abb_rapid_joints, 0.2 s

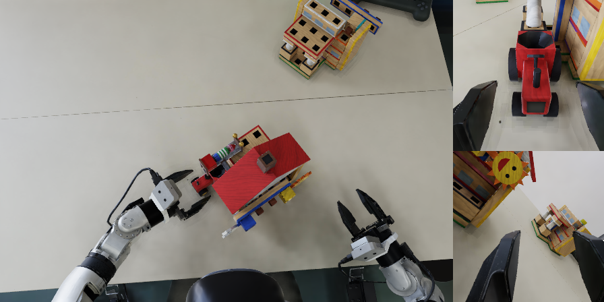R joints 26 -62 6 14 3 -64 -12, 221 -246 120, 87 48 8, 29 -64 71, 44. L joints -23 54 -46 5 -46 -13 -26, 294 59 36, 50 -83 -25, -86 -52 0, 67. Camera 69 12 950, 31 -2 -95, -8 -100 0
T_ROB_R: MoveAbsJ [25.7,-62.1,5.6,14.5,3.2,-64.1,-12.2], vmax, fine, tool0;
T_ROB_R: g_MoveTo 44.0;
T_ROB_L: MoveAbsJ [-22.6,53.7,-46.5,4.7,-45.6,-13.4,-25.6], vmax, fine, tool0;
T_ROB_L: g_MoveTo 66.9;

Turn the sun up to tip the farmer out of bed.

T_ROB_R: MoveAbsJ [28.7,-64.2,12.8,9.6,16.0,-65.4,-8.9], vmax, fine, tool0;
T_ROB_L: g_MoveTo 68.0;
